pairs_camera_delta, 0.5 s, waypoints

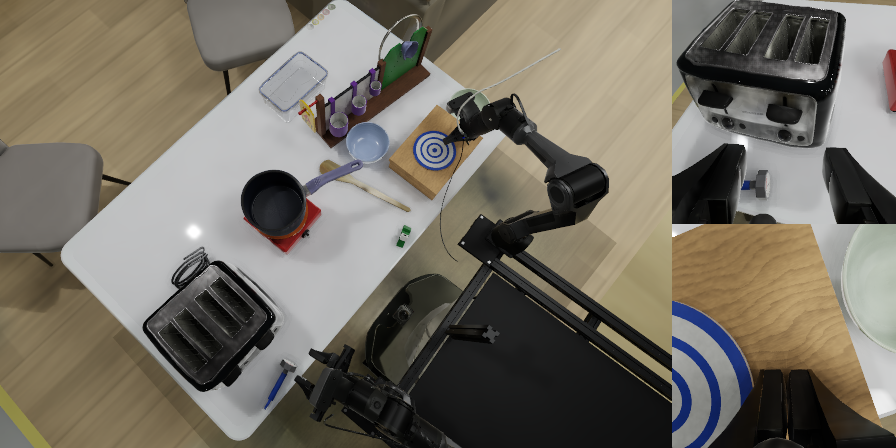R 354 -260 1147, -13 1 99, 87 -47 12, 0. L -60 314 865, -78 -22 59, 47 -83 31, 45. Camera 1154, 0 -25 -97

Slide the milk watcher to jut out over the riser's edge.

R: position x=-37 y=+22 z=-4 rotation rx=-0.4 ry=-0.1 rz=-0.1 | L: position x=+0 y=+0 z=+0 grip=-1
